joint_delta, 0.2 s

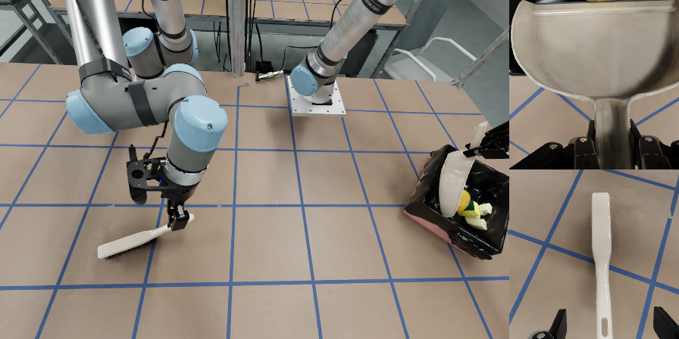R joints 107 -63 85 -114 -115 86, 633 -159 181, 15 -40 -91, -93 -36 0, 79. L joints -42 -109 -81 -95 90 0, 463 691 233, -22 -24 -95, 76 -65 -1, 30. Camera 814 24 705, -50 6 -86, 2 100 6

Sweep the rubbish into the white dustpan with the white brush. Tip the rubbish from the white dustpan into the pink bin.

R500501501499500500501 L499536472522501499470
